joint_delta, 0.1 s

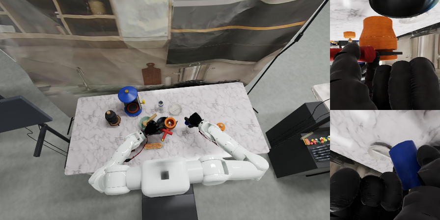R joints -95 -22 64 -114 -47 -1 3, 413 -212 146, 0 44 -90, -97 -20 -10, 33, tips -2 -135 202, -9 -170 190, -12 -132 120, 20 -127 119, 24 -145 107. L joints 83 -52 -50 -96 68 -23 22, 379 -10 143, -13 -78 -61, 80 -44 40, 20, tips -9 141 207, -4 164 191, -15 134 118, 3 130 109, 11 131 104. Camera -125 -11 1367, 48 -2 -88, -9 -100 -3

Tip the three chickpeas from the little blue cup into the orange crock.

R324550549557625518298467t499499500i500500500 L500500500500500500500480t499500500i500501500
